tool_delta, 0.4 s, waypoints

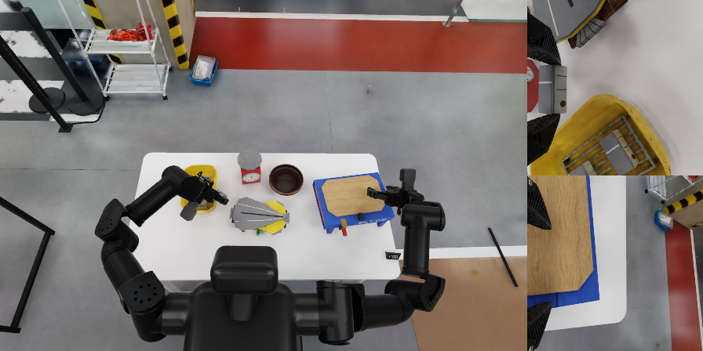R 514 1200 628, -20 71 68, 98 14 15, 82. L -166 1264 609, 23 92 32, -81 0 58, 58. Camera 1374, 2 87 49, 100 -2 0

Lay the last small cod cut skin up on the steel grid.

R500500500500500500501 L521590513476493449484
